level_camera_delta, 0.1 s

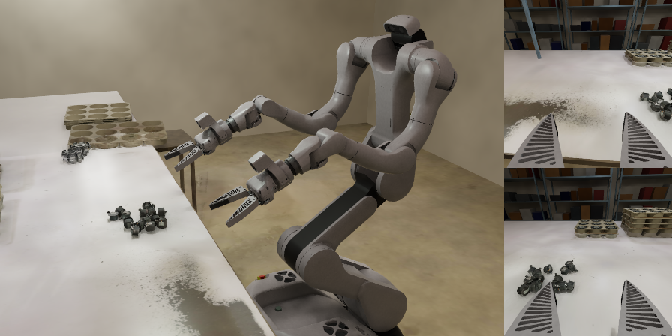R -285 671 1894, -82 43 -37, -41 0 91, 119. L -89 682 1476, -81 44 -38, -42 0 91, 119. Base. Camera 814, 0 34 94, 100 0 0

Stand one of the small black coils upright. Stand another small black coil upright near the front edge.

R500500500 L500500500 B510498503
